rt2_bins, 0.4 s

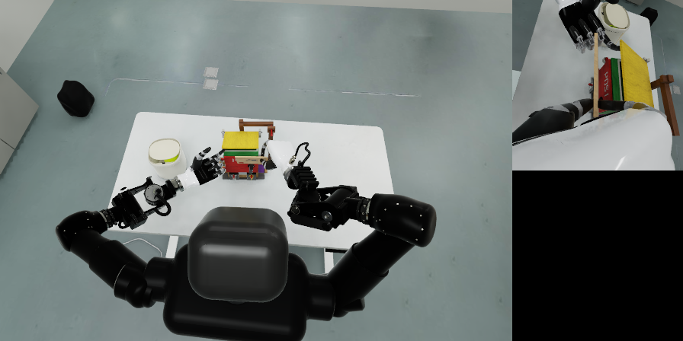R 398 -40 281, 22 65 -73, 95 2 31, 2, tips -24 141 197, -32 164 213, -39 127 163, -60 130 156, -82 134 150. L 439 112 258, 55 -44 71, 48 -52 -70, 76, tips 27 99 188, 26 205 194, 37 127 148, 58 132 141, 79 136 135. Camera -81 -48 1099, 47 2 -88, 4 -100 -1

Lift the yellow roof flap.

0 128 128 128 128 128 128 255 128 128 128 128 128 128 128 128 128 128 128 128 128 128 128 155 129 159 128 128 128 30 128 128 128 128 128 128 128 128 128 128 128 128 128 128 128
